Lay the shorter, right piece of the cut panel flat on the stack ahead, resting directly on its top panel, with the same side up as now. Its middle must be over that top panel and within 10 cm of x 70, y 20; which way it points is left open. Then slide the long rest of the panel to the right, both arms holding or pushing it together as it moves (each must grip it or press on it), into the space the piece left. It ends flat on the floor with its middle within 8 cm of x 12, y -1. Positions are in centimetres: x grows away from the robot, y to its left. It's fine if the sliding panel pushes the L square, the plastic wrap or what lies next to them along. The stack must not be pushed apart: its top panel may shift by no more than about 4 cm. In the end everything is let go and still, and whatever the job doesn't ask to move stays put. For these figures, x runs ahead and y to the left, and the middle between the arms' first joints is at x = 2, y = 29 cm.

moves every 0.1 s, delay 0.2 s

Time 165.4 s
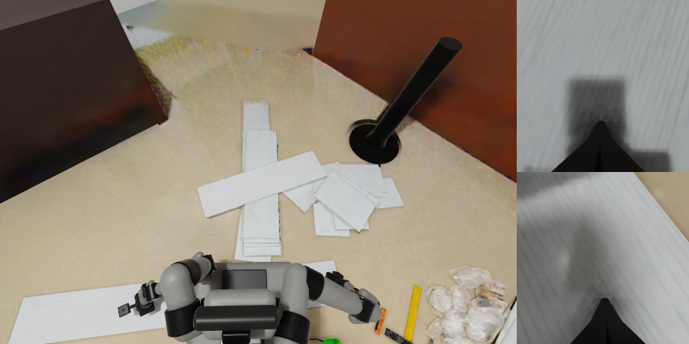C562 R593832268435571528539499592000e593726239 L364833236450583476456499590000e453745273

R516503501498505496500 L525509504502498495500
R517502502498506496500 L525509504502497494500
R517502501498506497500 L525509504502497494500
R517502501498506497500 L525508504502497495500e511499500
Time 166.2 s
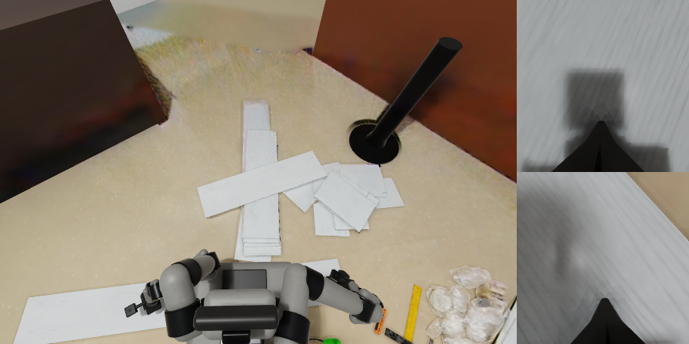C562 R600832271442574533549499587000e593725239 L372833238456586475449499586000e457743275

R518503501498506496500 L524508502501498495500
R518503501498506496500 L524508503501497495500
R518502501497506496500 L524508503502497495500
R518502501497506496500 L524508503502498495500
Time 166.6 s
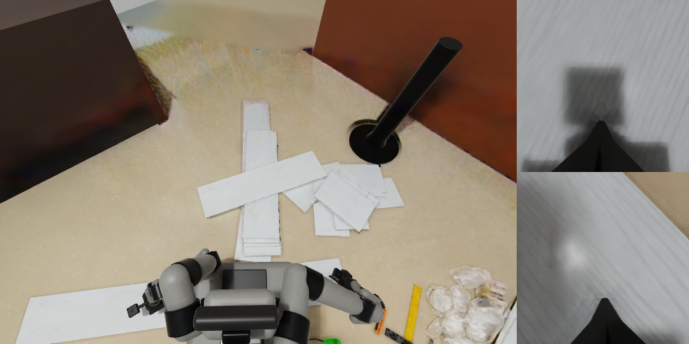C562 R604832272444575535553500585000e594725240 L376833238458587475447499585000e459742276

R517503501497506496500 L524507503502498495500
R518503501497506497500 L524507503502498495500
R518502501497507497500 L524507503502497495500
R518502500497507496500 L524507503502497496500
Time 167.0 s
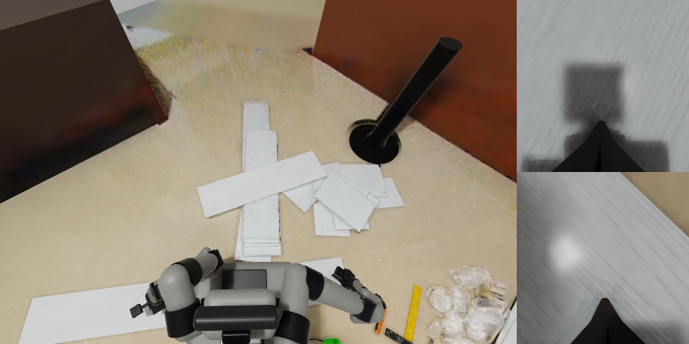C562 R608832273448577536557500582000e594725240 L380833238460588475445499583000e461741277

R516502501498506496500 L524507503502498496500
R516503501498506497500 L524507504502498496500
R512502500498504498500 L519507504502499496500
R511502499498504498500 L519507503501500496500
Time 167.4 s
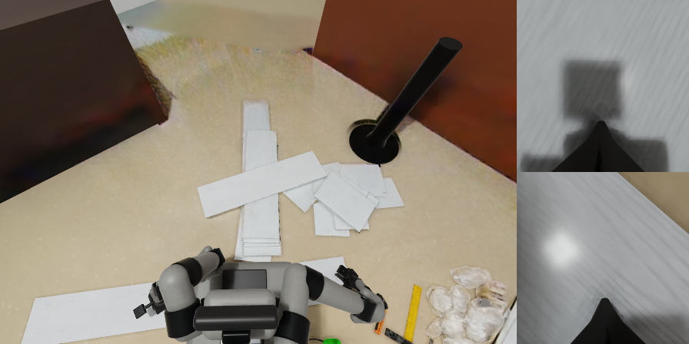C562 R613832274452579538562500579000e594724240 L384833238462589475442499582000e462739278

R510503499498504498500 L519507503501500496500
R511503499498505498500 L520507503501500496500
R511503499498505498500 L520507503501500497500e511499498
R511503499498505498500 L520507503501501497500e512499498
